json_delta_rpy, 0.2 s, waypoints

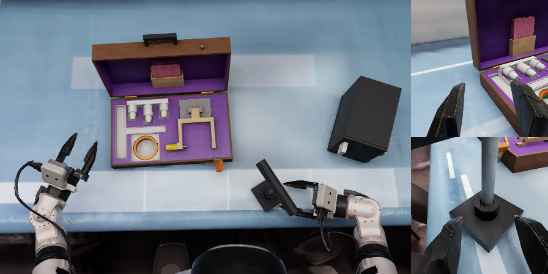R 207 -154 33, 24 92 -31, 97 -25 0, 48. L 319 303 95, 92 -37 -9, -37 -93 1, 45. Camera 98 33 940, 27 0 -96, 0 -100 0

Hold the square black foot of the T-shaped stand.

{"right": {"position": {"x": 3.2, "y": 15.3, "z": -5.0}, "rotation": {"roll": 0.0, "pitch": 0.0, "yaw": 0.1}, "grip": 0.58}, "left": {"position": {"x": 0.0, "y": 0.1, "z": 0.0}, "rotation": {"roll": 0.1, "pitch": 0.1, "yaw": 0.0}, "grip": 0.54}}
